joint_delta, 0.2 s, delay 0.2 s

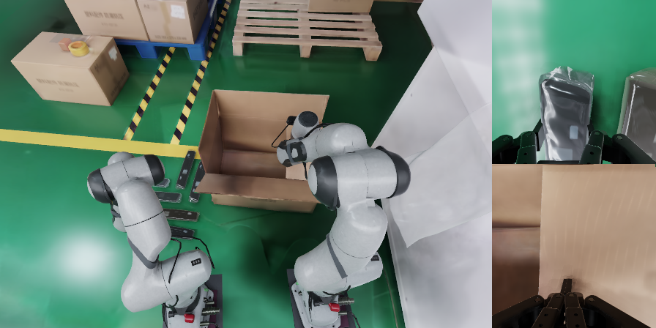R joints 6 9 -6 -136 -9 164 18, 595 -252 345, 34 -6 -94, -18 -98 0, 0. L joints 20 52 12 -120 -39 151 -15, 362 496 18, -15 -24 -96, 98 -18 -11, 52. Camera -166 18 1354, 56 -2 -83, -6 -100 -2

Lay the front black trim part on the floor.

R500500500499500501500500 L499496500494501501499460
